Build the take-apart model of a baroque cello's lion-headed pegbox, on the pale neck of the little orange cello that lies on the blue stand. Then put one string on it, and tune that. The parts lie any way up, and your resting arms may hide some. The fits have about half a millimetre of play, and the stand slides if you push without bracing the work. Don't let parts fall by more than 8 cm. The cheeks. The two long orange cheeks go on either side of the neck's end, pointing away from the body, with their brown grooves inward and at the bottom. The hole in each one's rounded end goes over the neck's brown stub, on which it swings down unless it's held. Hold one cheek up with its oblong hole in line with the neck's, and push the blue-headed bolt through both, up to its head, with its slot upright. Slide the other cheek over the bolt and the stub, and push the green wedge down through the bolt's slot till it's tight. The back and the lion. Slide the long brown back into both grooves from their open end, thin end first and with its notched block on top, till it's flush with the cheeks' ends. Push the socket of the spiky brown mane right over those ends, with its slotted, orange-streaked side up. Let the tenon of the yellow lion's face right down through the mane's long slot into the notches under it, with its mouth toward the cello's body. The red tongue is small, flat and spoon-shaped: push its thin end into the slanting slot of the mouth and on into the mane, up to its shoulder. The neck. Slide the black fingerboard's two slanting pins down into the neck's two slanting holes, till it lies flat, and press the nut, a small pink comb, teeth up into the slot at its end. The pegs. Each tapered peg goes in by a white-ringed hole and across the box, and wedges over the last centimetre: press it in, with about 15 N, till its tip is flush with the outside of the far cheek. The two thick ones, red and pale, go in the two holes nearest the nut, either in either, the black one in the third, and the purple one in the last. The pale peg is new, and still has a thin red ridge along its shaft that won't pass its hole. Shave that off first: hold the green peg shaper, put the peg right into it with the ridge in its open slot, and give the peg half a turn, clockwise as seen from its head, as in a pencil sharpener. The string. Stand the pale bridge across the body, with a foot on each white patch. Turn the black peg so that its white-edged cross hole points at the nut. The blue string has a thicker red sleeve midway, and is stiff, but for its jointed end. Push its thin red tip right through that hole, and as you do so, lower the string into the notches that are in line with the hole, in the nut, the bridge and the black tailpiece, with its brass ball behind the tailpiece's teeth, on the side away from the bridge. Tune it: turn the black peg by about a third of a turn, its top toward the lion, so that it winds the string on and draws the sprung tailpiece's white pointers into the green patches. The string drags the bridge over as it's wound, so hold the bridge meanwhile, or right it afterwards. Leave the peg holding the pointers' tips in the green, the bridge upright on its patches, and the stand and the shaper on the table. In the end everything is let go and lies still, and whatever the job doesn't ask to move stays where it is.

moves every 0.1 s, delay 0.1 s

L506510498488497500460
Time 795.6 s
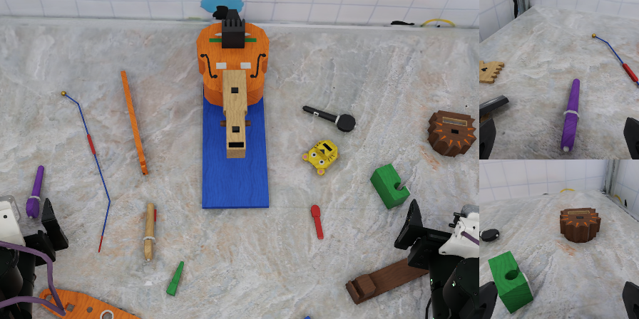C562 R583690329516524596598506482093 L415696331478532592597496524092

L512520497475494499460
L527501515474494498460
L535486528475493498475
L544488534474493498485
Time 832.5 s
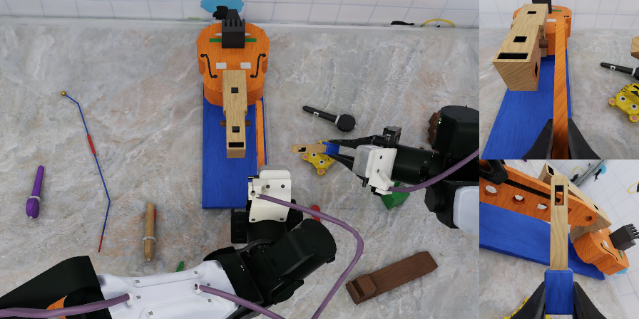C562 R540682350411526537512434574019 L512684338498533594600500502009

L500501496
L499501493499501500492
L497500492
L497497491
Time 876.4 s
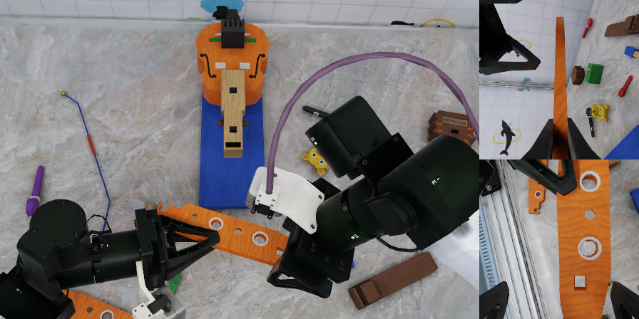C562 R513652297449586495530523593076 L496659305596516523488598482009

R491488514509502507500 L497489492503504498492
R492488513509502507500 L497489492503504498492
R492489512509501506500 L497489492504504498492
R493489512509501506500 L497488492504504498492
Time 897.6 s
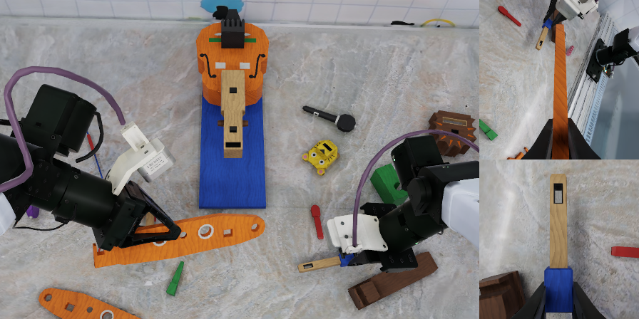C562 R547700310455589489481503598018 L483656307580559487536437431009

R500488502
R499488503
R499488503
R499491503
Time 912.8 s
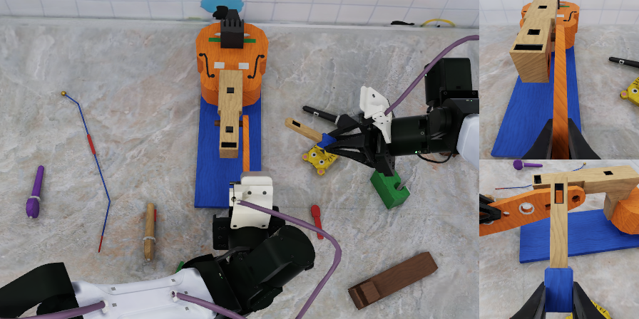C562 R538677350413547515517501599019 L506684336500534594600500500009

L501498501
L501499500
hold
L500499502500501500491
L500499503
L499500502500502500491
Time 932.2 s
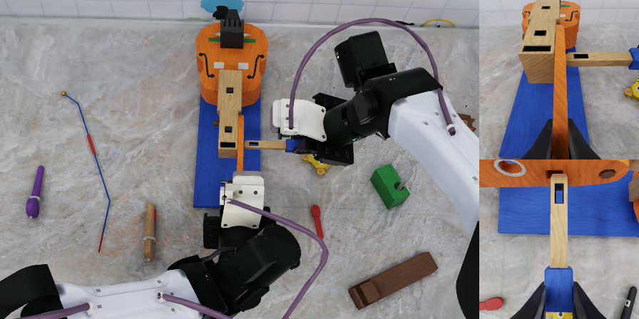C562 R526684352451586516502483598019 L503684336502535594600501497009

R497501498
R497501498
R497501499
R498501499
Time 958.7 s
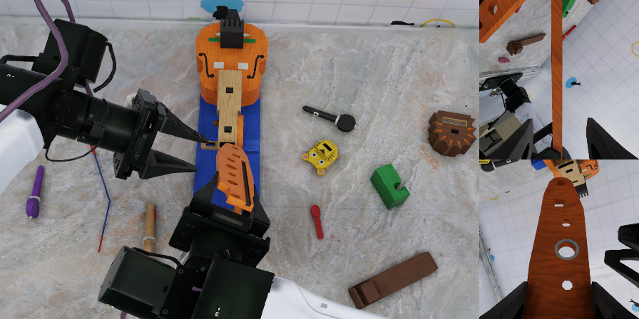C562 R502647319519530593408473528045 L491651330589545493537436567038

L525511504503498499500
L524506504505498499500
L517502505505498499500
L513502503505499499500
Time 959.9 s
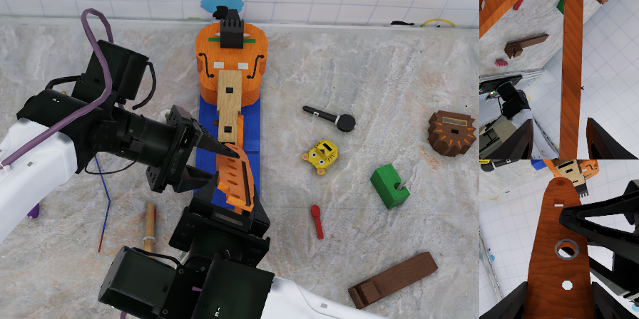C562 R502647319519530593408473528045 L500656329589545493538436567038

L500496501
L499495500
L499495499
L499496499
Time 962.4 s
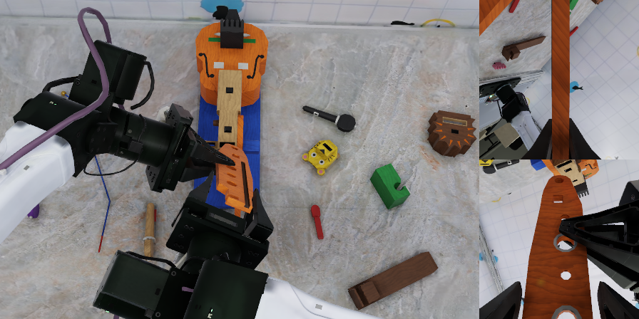C562 R500645314519531593409471529056 L500656329589545494537434565009

R489505472488493511500 L495500512497501501492
R490514487481488520500 L489499522496503502492
R498517499475485527500 L481502548499502505492
R503512506473483533500 L473507562501501508492
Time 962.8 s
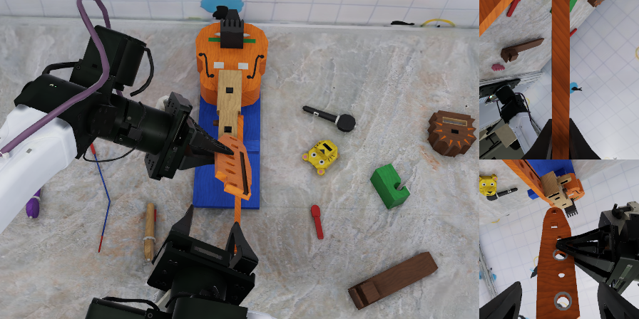C562 R498650308504550587412460527056 L497653341588547495539434564009

R503511511473481535500 L472514558511501518492
R498515511473479535500 L473520547520501528492
R494519513474477535460 L475522531525503535492
R492519514474476535460 L475522527528504537492
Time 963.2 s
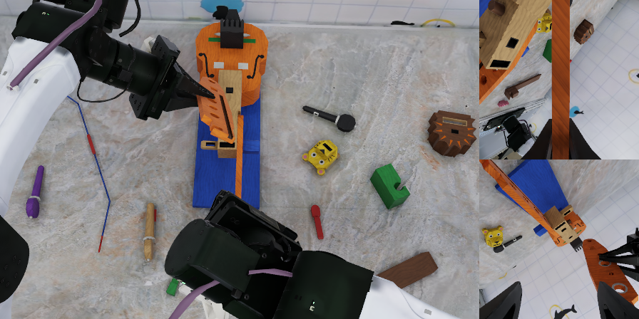C562 R505657316478568570426442533027 L490654359576564508553430548009

R494517516475476536463 L475529522528505538492
R494513517476475538483 L477535518527506540492
R495511517477475538495 L477538510526506541492
R496510517477475539500 L477534506527507541492
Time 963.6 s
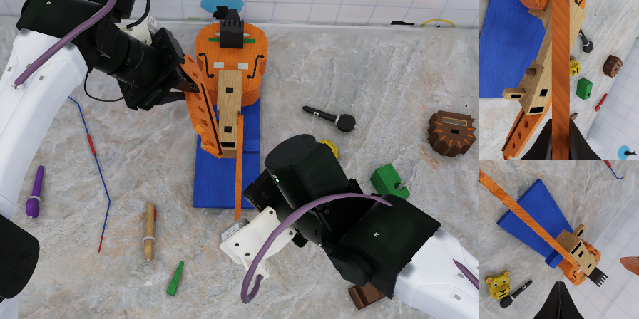C562 R512664327454573551441432544000 L485663362554582518576443531009

R496514518477476538500 L476526497529508540492
R498521518475476537500 L477513495532509538491
R501522516474477537500 L478511487530510535492
R503515516475478538500 L481513485528510533492
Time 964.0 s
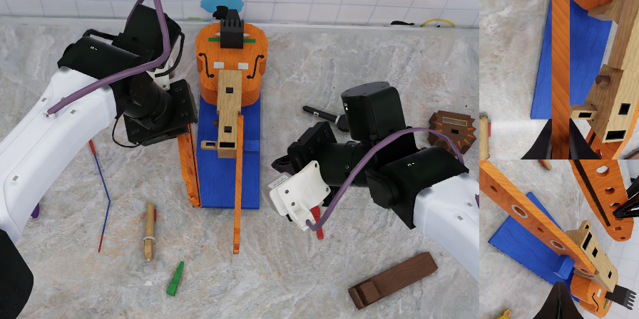C562 R519677340426563523460431561000 L480678351522593528596475509009

R503504522479482538500 L484515483522508528492
R504499525481485536500 L487516484518506523492
R491500516486488528500 L493507492514503515492
R479501507489491520500 L498499497512500510491
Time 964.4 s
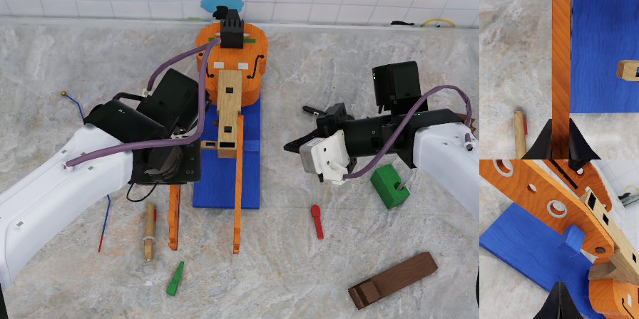C562 R523683353411545511474432568000 L478687342506594533600495497009

R471499493492493513500 L506490504511498505492
R468494492496494510500 L510489505509497503492
R474491489497494508500 L513489506508497501492
R483494488496494507500 L515489509508497500492
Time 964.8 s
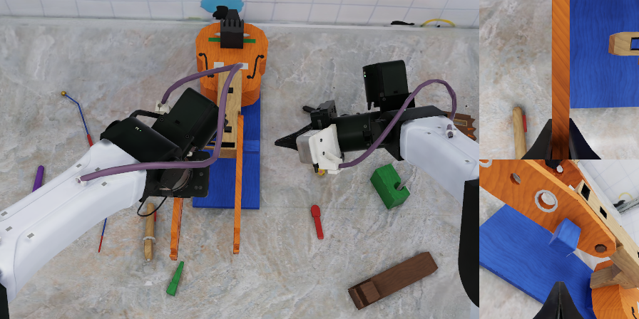C562 R517685354409540507476432569000 L482686341504593537600498493009

R491497487494495506500 L510491510507496501492
R493497488494496506500 L504496509506495502492
R492497488494496506500 L500500508504495502491
R492497488494496506500 L498501507504495503492
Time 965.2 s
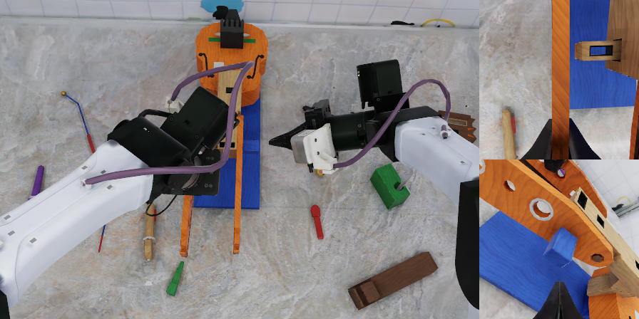C562 R517685354408540507476432569000 L484684341506592539600497493009

R493497488494496505500 L498501507504495503491
R494499488495496505500 L498501507504495503492
R495500490496497503500 L498500507504496502491
R496502492496498502500 L499498505503497501491
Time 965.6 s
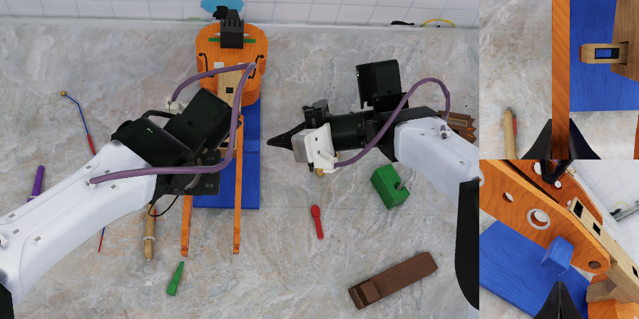C562 R515683352407536503477433571000 L483685342502591540600500496009

R498503495497499501500 L500497505503498500491
R500503497 L502497503
R501502499 L502499502
L502500501
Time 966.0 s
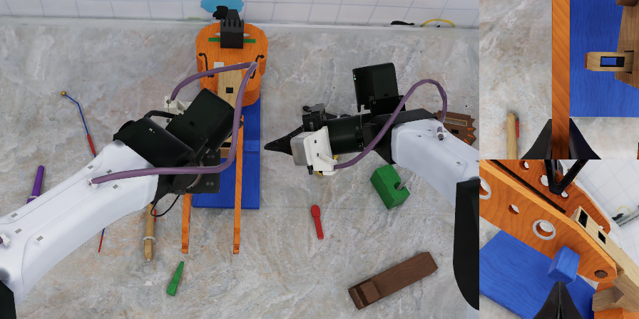C562 R515684351406535502477435572000 L484685343501591542600500497009

hold
hold
hold
hold
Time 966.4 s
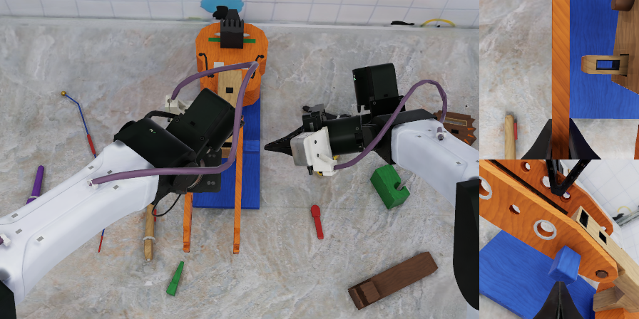C562 R515684351406535502477435572000 L484684343502590543600500497009

L503501499
L507501499500501500491
L507501499
L505500500
L502499501
L500498502
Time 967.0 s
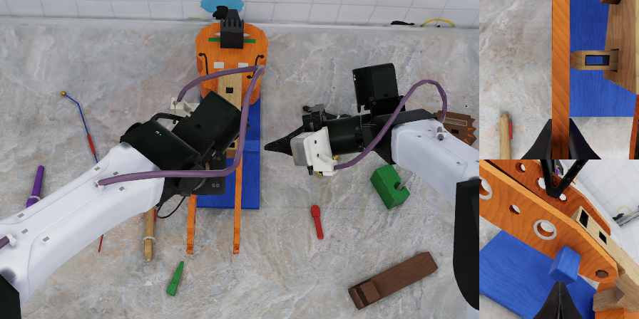C562 R515684351406535502477435572000 L486685343502590543600500496009

hold
hold
hold
hold
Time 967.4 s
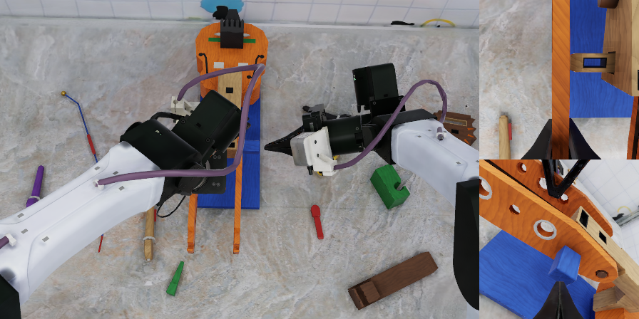C562 R515684351406535502477435572000 L486685343502590543600499496009

L499499501
hold
hold
hold
hold
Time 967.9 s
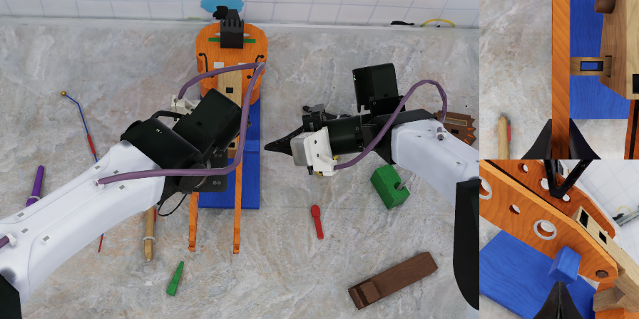C562 R515684351406535502477435572000 L486684343502590544600499496009

hold
L500501498
L502502498
L502502498
L501502498
L501501498
L502500498
L502500498
L502500498
L502501498
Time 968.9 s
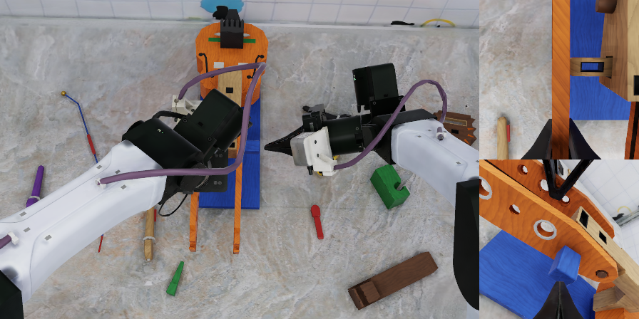C562 R515684351406535502477435572000 L487684343502590544600499496009

L501501498
hold
hold
L502501499
L504501499
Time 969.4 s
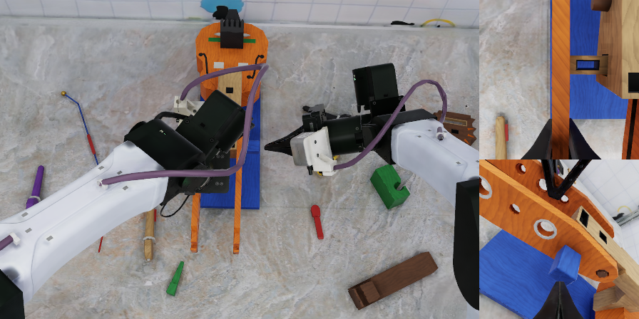C562 R515684351406535502477435572000 L487684343502590543600499496009

L504501499
L502501499
L502501499
hold
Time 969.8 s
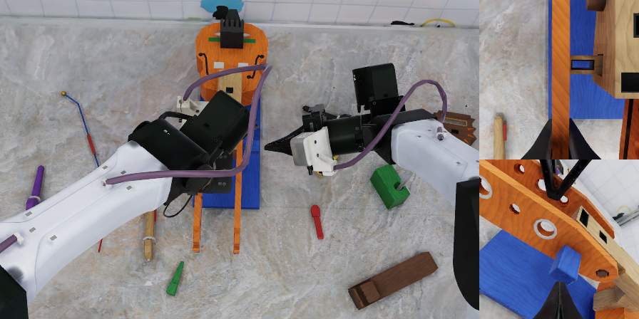C562 R515684351406535502477435572000 L488684343502590544600500497009

hold
L504500500500500499491
L508500500500501497491
L513499499500501497491
L515499499500501497491
L517499500500501497491
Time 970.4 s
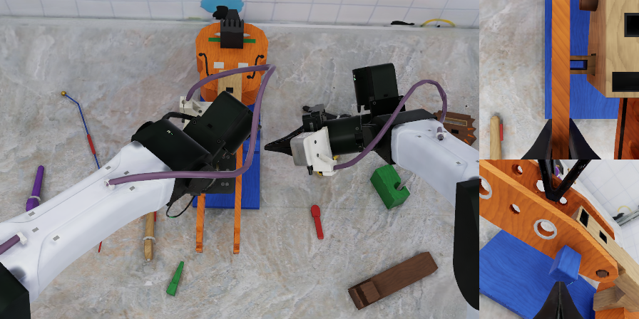C562 R515684351406535502477435572000 L491684343503590544600499496009

L515499499
L512499500
L511499500
L509499500
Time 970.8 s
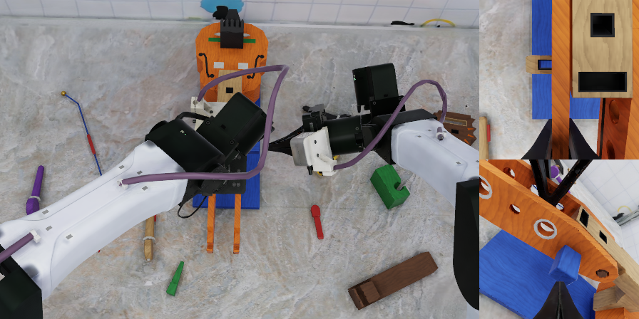C562 R515684351406535502477435572000 L493684343503590543600499497009

L508499500
R498499499501499500500 L520496500501505493491
R496498498501498501500 L531493500501508489491
R497498499 L529494500501507490491
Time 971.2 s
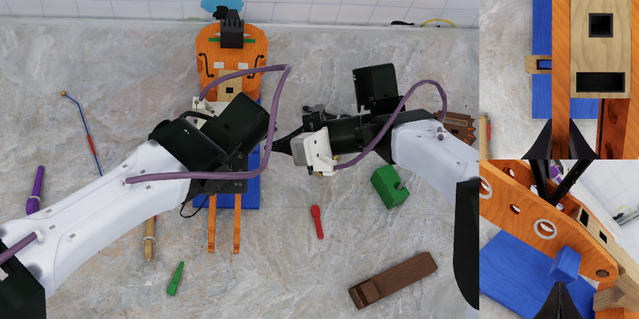C562 R515684351406535502477434572000 L493684343502590543600499497009

R497498499 L526494500502507491491
R500499501500500500500 L510498502501502496491
R503500503 L495501503500499501491
R503500503 L496501503
R502499502 L497500502
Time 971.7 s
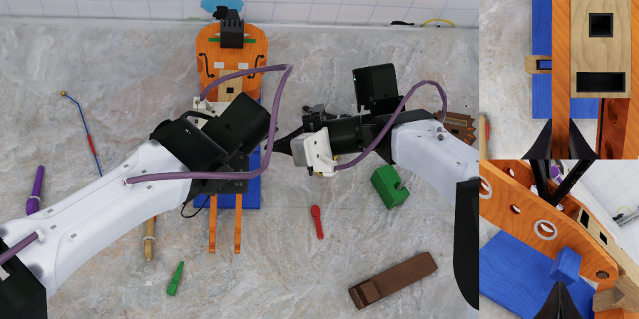C562 R515684351407535502476434571000 L494684343502590543600499497009

L498500501
R500499502
R500498502
R500498502
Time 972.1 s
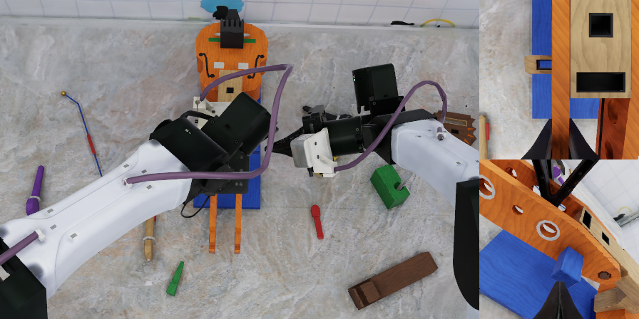C562 R515684351407536501476434571000 L494684343502590543600499497009

R500498503
R500499503
hold
hold
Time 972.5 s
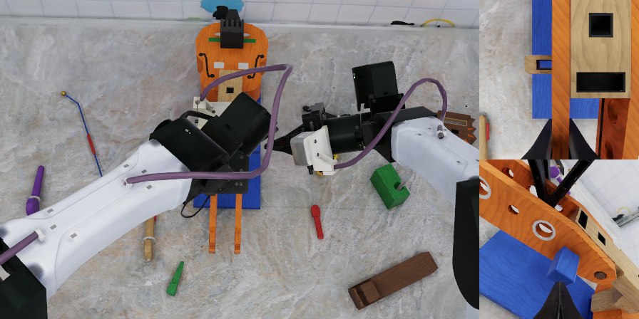C562 R515684351407536501476434571000 L494684343502590543600499497009

hold
hold
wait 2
L500500500500500500514
L500501500500500500509
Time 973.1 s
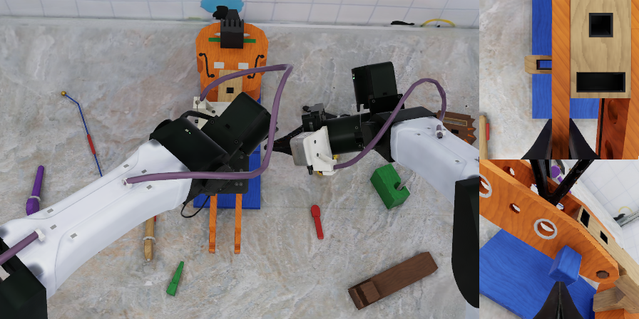C562 R515684351407536501476434571000 L494684343502590543600499497010

L500501500500500500507
hold
hold
hold
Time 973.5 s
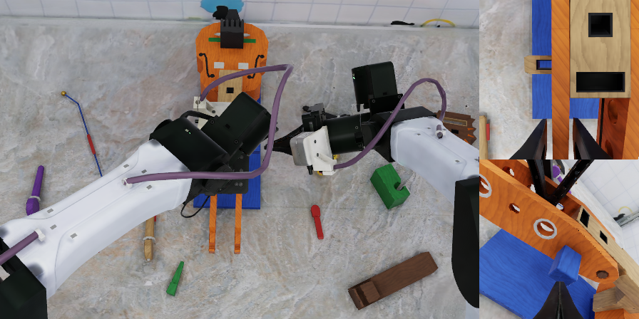C562 R515684351407536501476434571000 L493684343502590543600499497018

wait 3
R514501495498500498500 L497490490498500502500
R528503490496499496500 L494480479496499503500
R522490483498500487532 L496465473497500502500
R508478476501501478532 L498451472
R488463463508500468522 L486446471500501497500
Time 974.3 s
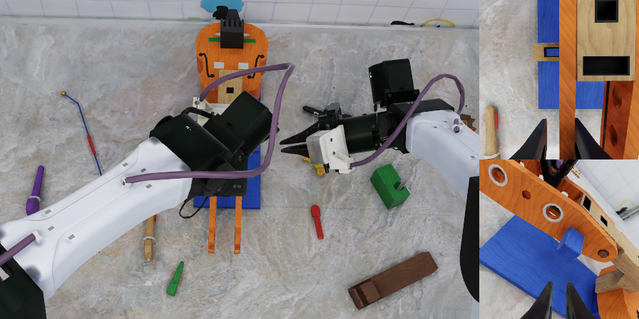C562 R522683349411546502470440574031 L493679338500592540600502495018

R477446455515499461500 L472444471501501495500
R471446452522498457500 L447453466499501494500
R474459453523501455500 L430467463496502495500
R478486454521505454500 L420480460493503497500
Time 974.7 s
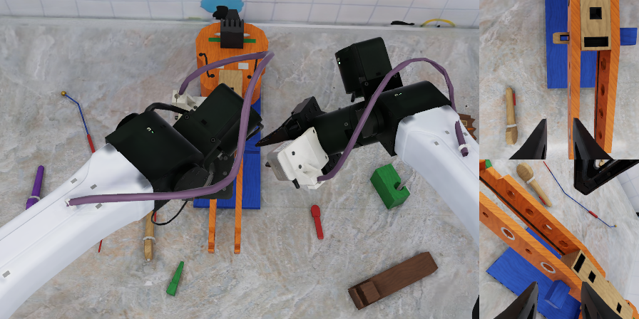C562 R508666336428569507446438557032 L481666331505591541600496495018

R481503458521508454500 L422484459492505497500
R482516460522509455500 L427486457492508497500
R483519463525508457500 L430486455492509496500
R482528465526508460500 L432487456493509496500
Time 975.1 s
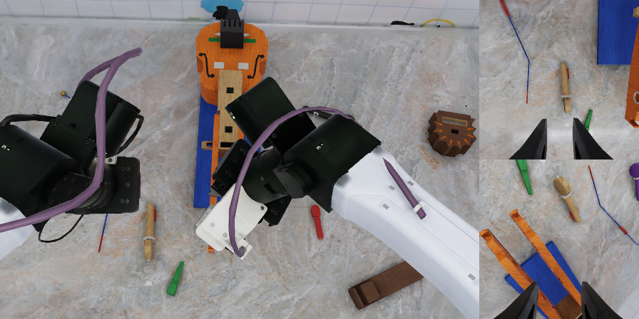C562 R493670315465592520418460541032 L451659321507593536600494498018

R481541467525507460500 L435487457493509495500
R482550469524506462500 L445490462494508495500
R483549470523505464500 L455492466495507495500
R487539477522504471500 L471494474497506496500
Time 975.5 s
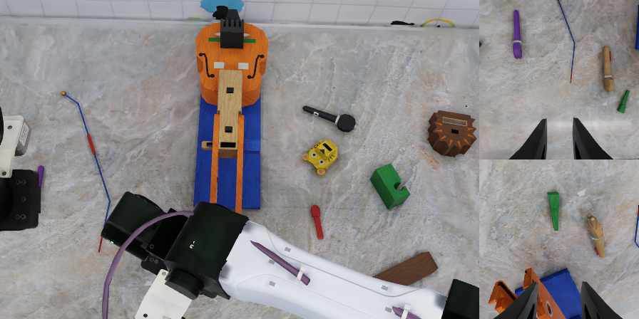C562 R480689299499595532406488532032 L429656314508594532600491501018

R488530482520503476500 L480492480499504496500
R493519489516502483500 L494492487501503496500
R493511493514501488500 L500491491502502497500
R501501500511501492500 L506490494503503497500
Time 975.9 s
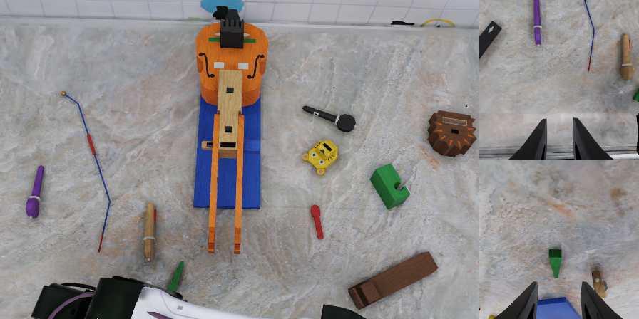C562 R474699292512591540405499530032 L424657311509595530600490501018

R505495504510501494500 L506490495503502497500
R509492506509501495500 L506490495503502497500
R508492505509501496500 L506490495503501497500
R508493505509501496500 L506491495503501497500
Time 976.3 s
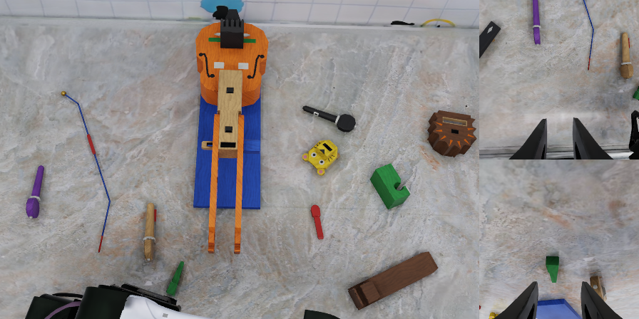C562 R474699292513590541405500531032 L424656311509595530600490500018

R507493505508501496500 L505491495503501497500
R506494504507500497500 L505492495503501497500
R504495503506500498500 L503494497
R503497503504500499500 L502497498
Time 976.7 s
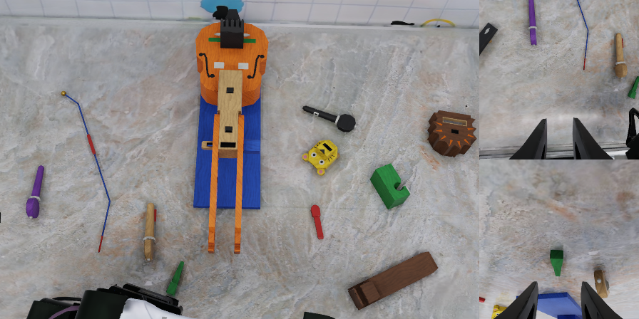C562 R475698293516588546405501531032 L425654310512594532599488499018

R503498502
R503499501
R502500500
R502501500
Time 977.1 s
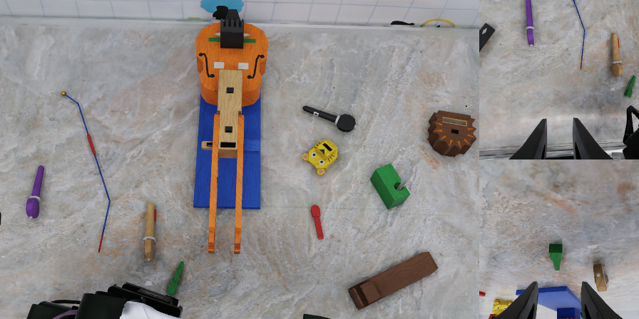C562 R475697294516587547405500531032 L425654310513594532599487499018

R502500499
hold
hold
hold
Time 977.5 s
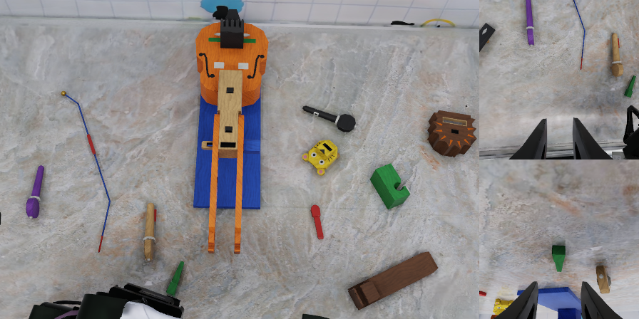C562 R475698293517587547405501531032 L425654310512594532599487499018

hold
R499498500
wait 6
R498507509501499502500
R497515518503499504500
R498522521503499504500
R498522525503499504500
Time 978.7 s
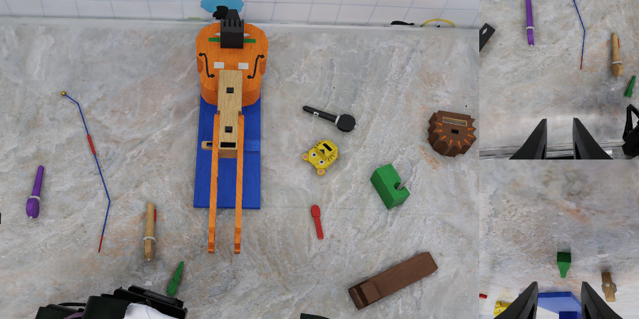C562 R478703294518586547405503531032 L425654310512594532599487499018

R496516523503499504500
R495512519503499504500
R495510515503499503500
R497510513502499502500
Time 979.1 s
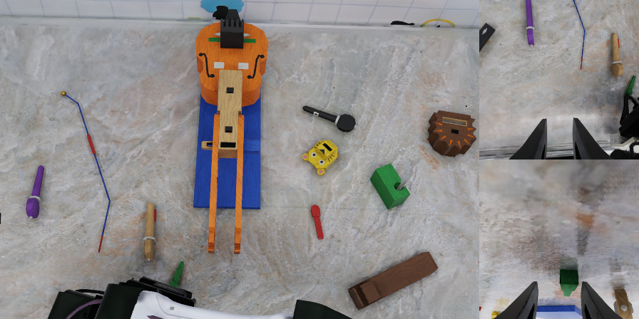C562 R479708298518587547405502532032 L425654310512594532599487499018

R497507512
R496505511
R495503509
R495503508
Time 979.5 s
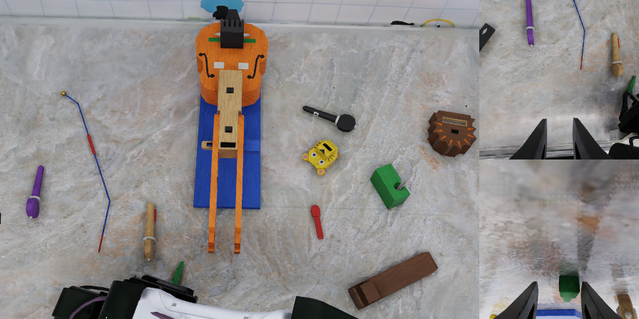C562 R479709299518587547405502532032 L425654310512594532599487499018

R496503508
R496503508
R497503507
R498503505
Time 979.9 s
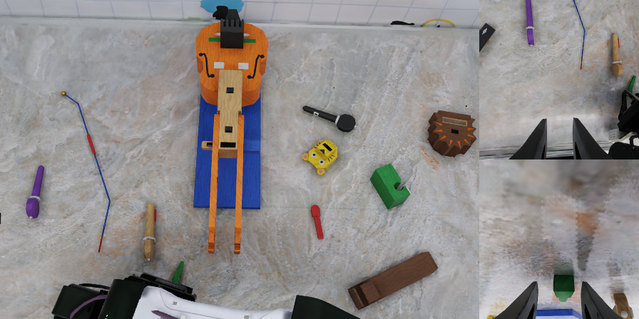C562 R478709301516587547405500531032 L425654310512594532599487499018

R500503503
R500503501
R501503500
R501503500
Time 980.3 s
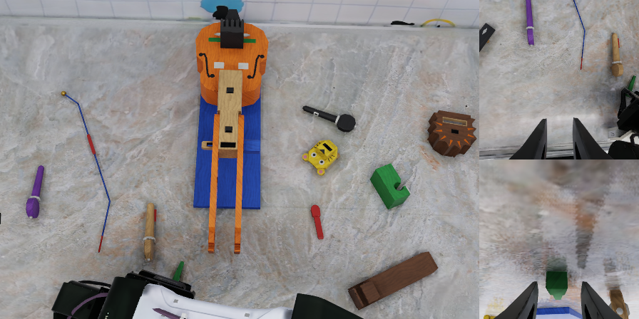C562 R478708301515586548405499531032 L425654310512594532599487499018

R501503499
R501503499
R501503499
R501503499
R501503499
R501503499
R501503499
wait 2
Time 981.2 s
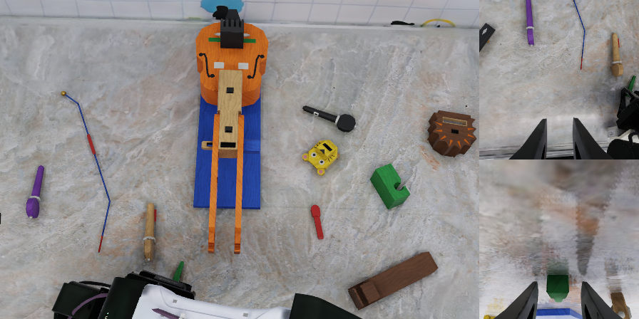C562 R478709301516586548405500531032 L425654310512594532599487499018

hold
hold
R500500498500500500468
R499500497500499500468
R499500497500499500487
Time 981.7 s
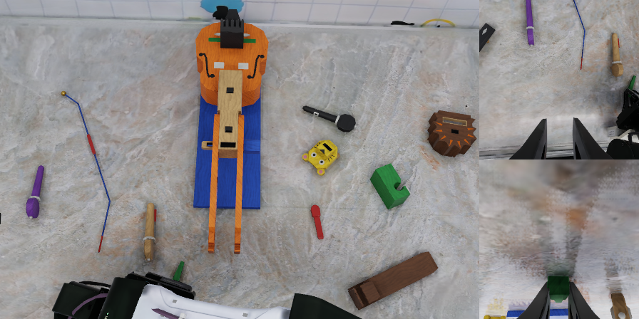C562 R478709301516586548405500531013 L425654310512594532599487499018

R499500497500499500488
R503486497500500498488
R508473496499500496490
R504464498500500498490
R497458500501500502490
R496465500501500503490
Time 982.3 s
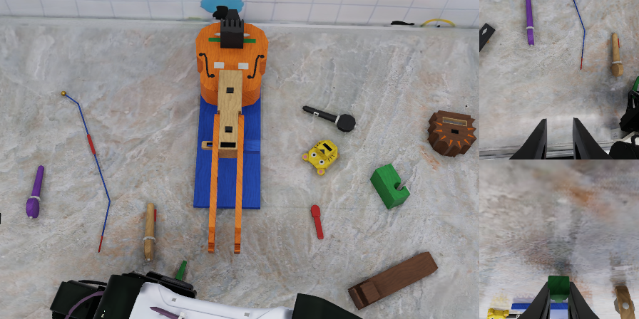C562 R479705301518586548405503531013 L425654310512594532599487499018

R498472499
R500477499
R499478499501500503490
R498478500501500503490
